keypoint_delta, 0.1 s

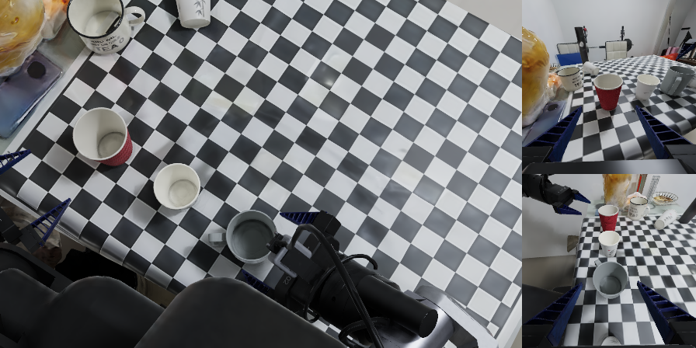R 8 958 75, -67 59 45, 55 0 83, 103. L -343 979 182, 73 21 65, 66 0 -75, 103. Camera 1094, 0 98 19, 100 0 0

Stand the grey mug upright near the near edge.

R500500500497500496502500504 L494498496503500497497499503
